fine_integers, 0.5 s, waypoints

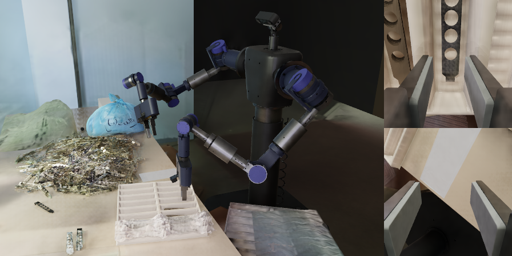R 544 -121 175, -5 55 -83, 43 -74 -52, 38. L 518 306 47, 1 1 -100, -18 -98 -1, 24. Camera 979 1676 879, -32 -88 -34, -94 34 0
54428,-12088,17515,-24892,-5857,-1156,3762,51838,30609,4662,-31220,2909,-158,2373

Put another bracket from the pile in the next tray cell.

54435,-12080,17542,-24889,-5859,-1159,3687,53368,28165,8926,-31124,4324,-697,3698
